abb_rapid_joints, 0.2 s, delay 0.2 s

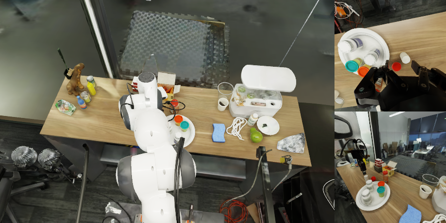R joints 17 23 -2 -107 0 130 25, 614 169 119, 0 0 -100, 19 98 0, 63. Camera 5 -3 1198, 52 7 -85, 14 -99 0
MoveAbsJ [16.9,23.1,-1.7,-107.0,0.4,130.4,25.4], vmax, fine, tool0;
g_MoveTo 63.4;

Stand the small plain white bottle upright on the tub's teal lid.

MoveAbsJ [19.2,29.8,-2.1,-100.9,0.7,130.7,33.8], vmax, fine, tool0;
g_MoveTo 64.1;
